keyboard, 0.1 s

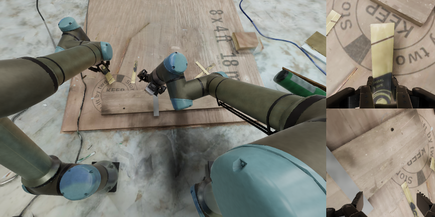R -90 655 382, -44 87 23, -76 -50 42, 87. L -368 729 535, 13 99 -4, -83 9 -55, 33. Camera 775, -1 93 36, 100 1 0

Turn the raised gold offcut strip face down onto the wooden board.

R> a5 w2 e2 j2 L> d4 r2 s2 k1 e1 l3 x32
